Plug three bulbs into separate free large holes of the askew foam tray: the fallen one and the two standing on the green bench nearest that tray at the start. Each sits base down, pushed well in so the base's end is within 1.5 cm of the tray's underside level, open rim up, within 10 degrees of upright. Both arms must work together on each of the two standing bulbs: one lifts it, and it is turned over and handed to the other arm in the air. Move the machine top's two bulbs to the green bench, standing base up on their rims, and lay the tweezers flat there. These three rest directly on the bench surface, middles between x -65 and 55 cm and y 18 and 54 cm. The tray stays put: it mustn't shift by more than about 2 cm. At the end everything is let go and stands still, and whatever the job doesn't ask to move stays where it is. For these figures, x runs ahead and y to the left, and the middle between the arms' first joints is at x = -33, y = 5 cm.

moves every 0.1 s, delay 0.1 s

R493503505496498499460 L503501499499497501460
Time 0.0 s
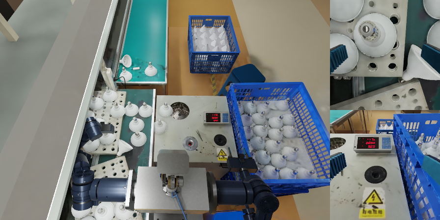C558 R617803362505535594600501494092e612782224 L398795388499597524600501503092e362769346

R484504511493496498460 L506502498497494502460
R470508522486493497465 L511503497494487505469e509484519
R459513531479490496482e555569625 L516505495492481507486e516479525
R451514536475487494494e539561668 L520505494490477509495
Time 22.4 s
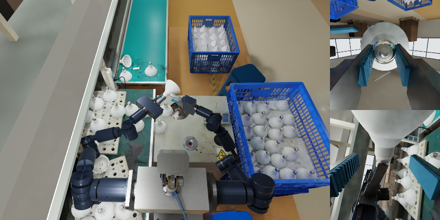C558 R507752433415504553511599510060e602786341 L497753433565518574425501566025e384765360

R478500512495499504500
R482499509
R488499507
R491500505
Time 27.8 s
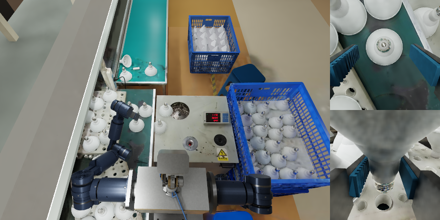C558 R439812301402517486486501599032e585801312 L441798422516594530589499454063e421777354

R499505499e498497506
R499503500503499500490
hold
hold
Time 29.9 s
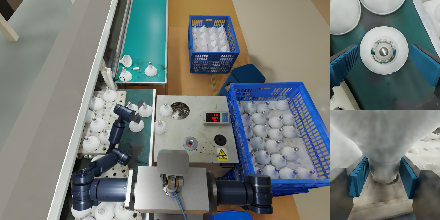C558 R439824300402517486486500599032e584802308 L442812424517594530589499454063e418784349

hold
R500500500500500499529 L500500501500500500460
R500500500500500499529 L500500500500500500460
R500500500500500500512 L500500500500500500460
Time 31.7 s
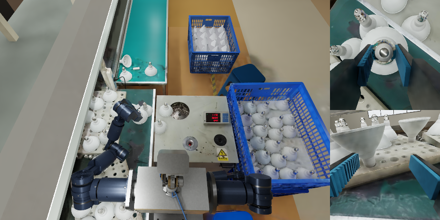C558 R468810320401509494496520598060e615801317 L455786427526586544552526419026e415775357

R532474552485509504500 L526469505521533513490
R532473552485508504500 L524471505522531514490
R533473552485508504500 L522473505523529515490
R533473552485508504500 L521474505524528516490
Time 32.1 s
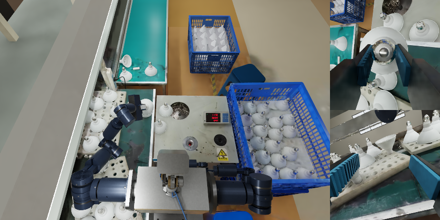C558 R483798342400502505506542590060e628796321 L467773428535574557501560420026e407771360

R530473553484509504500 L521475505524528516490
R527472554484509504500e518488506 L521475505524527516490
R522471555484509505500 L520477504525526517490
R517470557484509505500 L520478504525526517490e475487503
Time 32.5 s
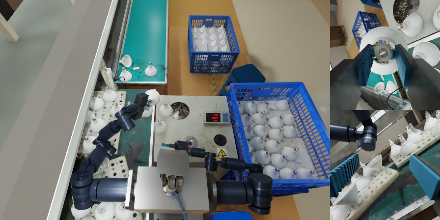C558 R495785365402497519513564575060e636790326 L476762430545560566455579459026e399767362

R514469557483509505500 L520483504526523519490e479490502
R513468558483510504500 L520487504528520520490
R513469558482510504500 L519492504530518521490
R513468558483509505500 L518494505531516522490
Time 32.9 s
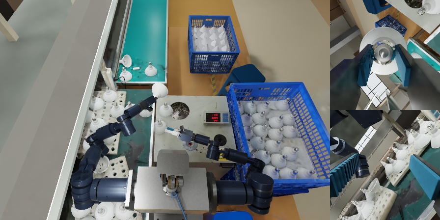C558 R502772391406498535517584552060e636784332 L485755431552543574427567513026e391765362

R513468558483509505500 L519496504531516522490e498515492
R513468557483510505500 L519496504531516522490e498518491
R512469555484509505500 L518497503528515520490
R512470554484508504500e490474524 L517496502527514519490
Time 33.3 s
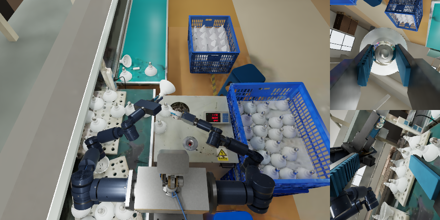C558 R509759416412501548515595526060e633777340 L494754433560525576420524555026e389769360

R509477539488506503500 L511496502519510513490e498508495
R505485524493504502500 L506498501511506507490e504513494
R502494511497502501500 L504500500504502502490
R500498502
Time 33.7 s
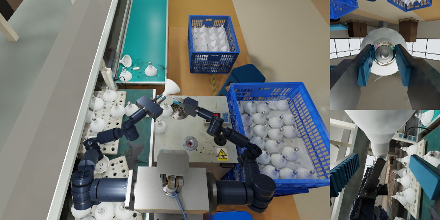C558 R512751429416504554513598513060e630771346 L497753433565518574425501566026e387770358

hold
hold
hold
R493499505
R486499509
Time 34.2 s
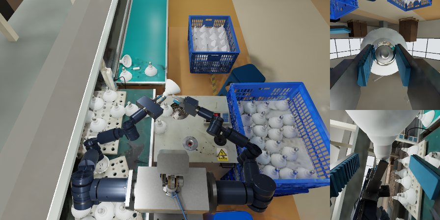C558 R511751430416504554513598512060e628770348 L497753433565518574425501566026e387771358

R479498513
R475498516499499501500
R478498513
R482499509e478500504
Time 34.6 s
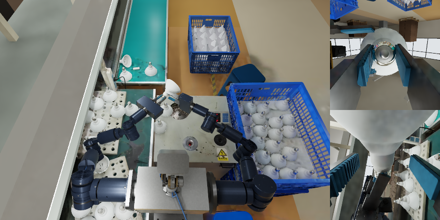C558 R502751436416504553511599511060e621767352 L497753433565518574425501566026e387771358

R487500506e481505501
R490501504
R495500502
hold
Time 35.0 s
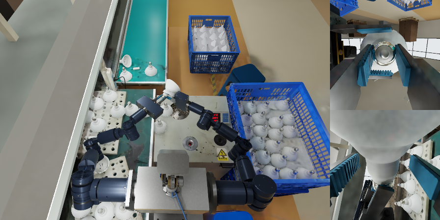C558 R498751438415504553511599511060e615766353 L497753433565518574425501566026e387771358

hold
hold
R500499500501500499460
R501499500501501499460
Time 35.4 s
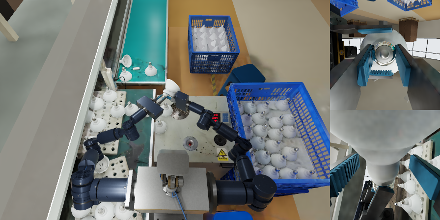C558 R498751438416504553512599512041e615766353 L497753433565518574425501566026e387771358

R501499500500501500460e497506497
R500500499500500500468
R500500500500500500468
R501500500501500500468
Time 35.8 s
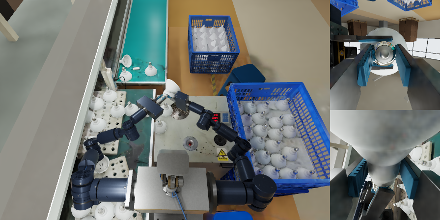C558 R498751438416504554512598512033e615767353 L497753433565518574425501566026e387771358

hold
hold
hold
L499500500500500500538
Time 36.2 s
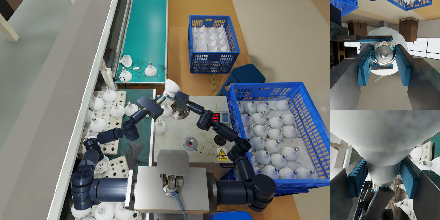C558 R498751438416504554512598512033e615767353 L497753433565518574425501566026e387771358

L500500500500500500538
L500500500500500500526
hold
hold
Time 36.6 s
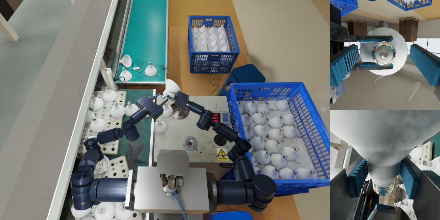C558 R498751438416504554512598512033e615767353 L497753433565518574425501566063e387771358

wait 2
R505499503 L498498498
R510498505 L497496496
R523502499 L494495493498499500500
R535504493 L491494491497499499500e508514494
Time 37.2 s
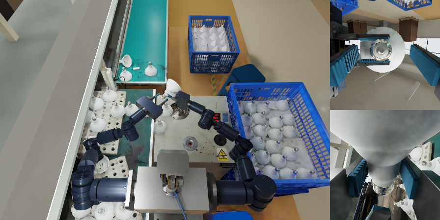C558 R503750438415503553512598513033e620768351 L495751431564518574424502565063e388772358

R529515476504498498490e527526479 L493500497489496495500e522519494
R520523460508496497490e523537471 L497509502481492491500
R504529450510494497490 L502515508475489489500
R492532445513493496490 L505521514469486487500
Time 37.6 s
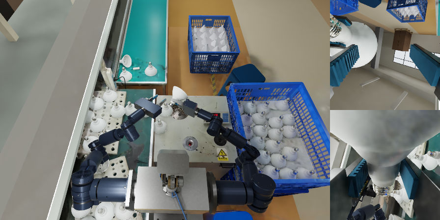C558 R511759422413501549515596525033e629777342 L494755432559532575419527552063e397773358

R488531443514493495490 L507521516467486486500e544489509
R488531443514493495490 L508521516467486486500e540485509
R488531443514493496490 L507522511469484486500
R488531443514493496490 L504522508471482487500
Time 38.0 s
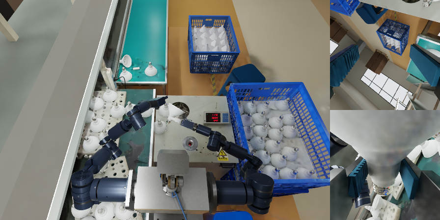C558 R504772397408498538518586548033e634786331 L496765439551557565421560509063e414769361

R488531442515493495490 L501525502472478488500
R488531442515492495490 L498525497474475489500
R488531442514492496490 L497525494475473490500
R488531443514493496490 L496526492475472490500
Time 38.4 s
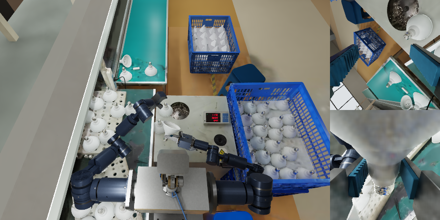C558 R498785371404498527517570569033e635792322 L496777439539575554440565453063e426764361

R480528448515492495490 L496526491476473490500e512487502
R473524454516492495490 L496527492476472491500e507484504
R458519465517491495490 L494527492478470491500
R445515474518491494490 L495526490480469491500
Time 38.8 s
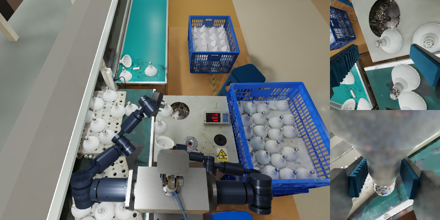C558 R485798351401502514513550585033e628796320 L493788435530587539481545413063e433759361

R440510479519491494490 L494528489482467492500
R437509479519490494490 L493529488484465493500e501503499
R437509480519490495490 L492530488485464494500e498503500
R437509479519490495490 L490530488486463495500
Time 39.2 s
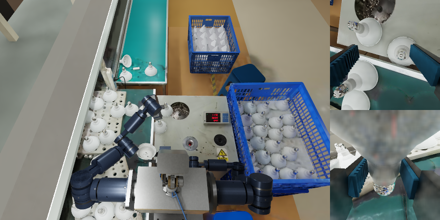C558 R458803344401510501504523597033e605793330 L490801431521593529536520409063e436759359

R441508480516491495490 L493527488487466495500
R444508480513493496490 L494525489488470495500e499501500
R452508482509496498490 L496517493492480497500e493499504
R460508483504498500490 L496511496495488498500
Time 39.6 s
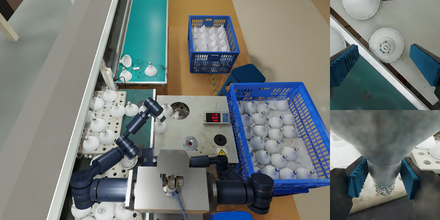C558 R435807337402517494494502600033e582786334 L487812426516597520574502432063e437761358

R475510488 L498505498497494499500
R487511492501499500490
R494509497
R497506498e496505491 Le490498505
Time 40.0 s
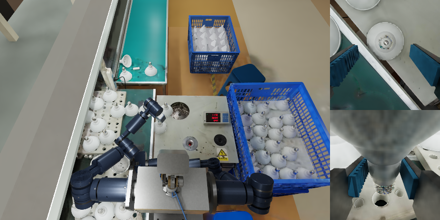C558 R427812334402518493493500600033e572785330 L486813426515597518577500437063e436760359

R499503499e499506492 Le490498505
hold
hold
hold
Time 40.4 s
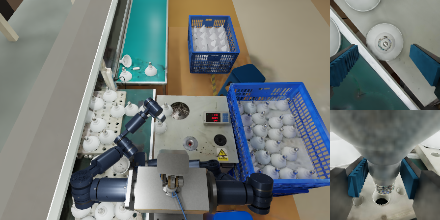C558 R427813334402518493493501600033e571786328 L486813426516597518577500436063e435760359

hold
hold
hold
hold
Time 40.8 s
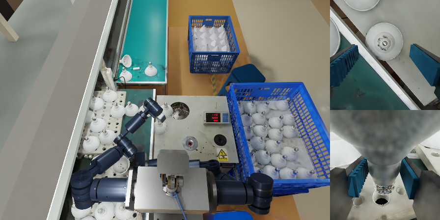C558 R427813334402518493493501600033e571786328 L486813426516597518577499436063e435760360

hold
R500502499500500499504 L501506501
R499504498 L502512502
R499507498 L503520503
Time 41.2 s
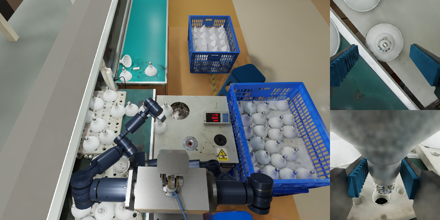C558 R427813334402518493493501600033e571786327 L487815427516597518577499436063e434760360

R498509498 L503526504
R498509498 L502523503e493504501
R498509498 L502519502500500499500e491503502
R498509499 L500513501
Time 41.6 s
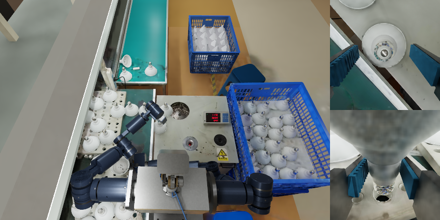C558 R426818333402518493493501600033e569786325 L488825428517597519577499436063e434761360

R499509499 L500509500
R500511499 L501504500
R500513499
R500511499
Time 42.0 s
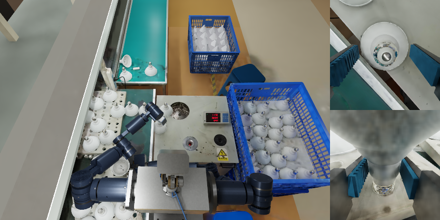C558 R426823333402518493493501600033e567787323 L488827428517597518577499436063e433761360

R500508500 Le494498504
R500504500 Le494498504
hold
hold
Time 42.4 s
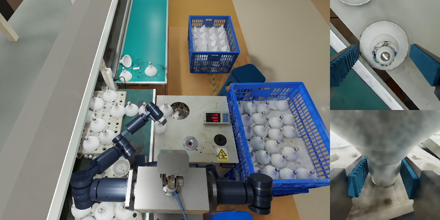C558 R426825333402518493493501600033e566787321 L488827428517597518577499437063e432761360

hold
hold
hold
hold
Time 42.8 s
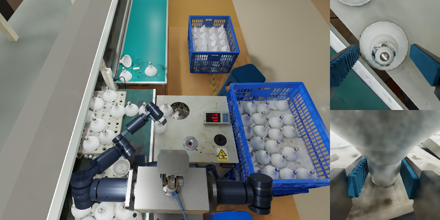C558 R426825333402518493493501600033e566787321 L488828428517597518577499436063e432761360

hold
R500500500499500500528 L500501500500500500460
R500500500500500500528 L500500500500500500460
R500500500500500500511 L500500500500500500460
